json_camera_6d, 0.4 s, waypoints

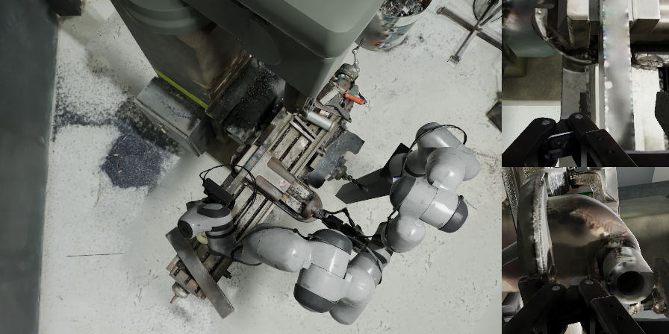R 310 208 1380, -79 -60 11, 8 -29 -95, 46. L -102 107 1325, 35 -29 89, 79 60 -11, 53. Camera 1410, 0 -18 -98
{"right": {"position": [0.310, 0.208, 1.380], "rotation": [-0.602, 0.748, -0.279, 0.084, -0.288, -0.954], "gripper": 0.046}, "left": {"position": [-0.102, 0.107, 1.325], "rotation": [0.497, -0.747, -0.442, 0.795, 0.596, -0.113], "gripper": 0.053}}

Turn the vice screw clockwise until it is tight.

{"right": {"position": [0.310, 0.208, 1.380], "rotation": [-0.518, 0.565, -0.642, 0.316, -0.571, -0.758], "gripper": 0.000}, "left": {"position": [-0.102, 0.108, 1.325], "rotation": [0.488, -0.752, -0.443, 0.800, 0.588, -0.117], "gripper": 0.054}}
